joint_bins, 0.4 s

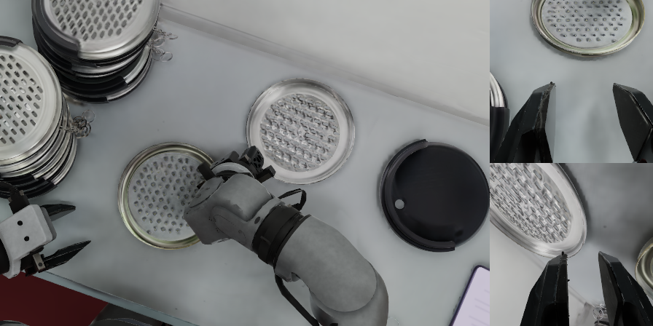R joints -87 -8 85 20 -76 -50 54, 304 49 43, 55 4 -83, -71 54 -45, 23. L joints 57 65 6 -18 -35 -19 -20, 125 211 43, 63 -50 -59, -61 -79 1, 44. Camera 147 -23 991, 16 8 -98, 43 -90 0

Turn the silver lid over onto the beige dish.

128 129 128 130 129 128 130 70 128 128 128 128 128 128 128 142
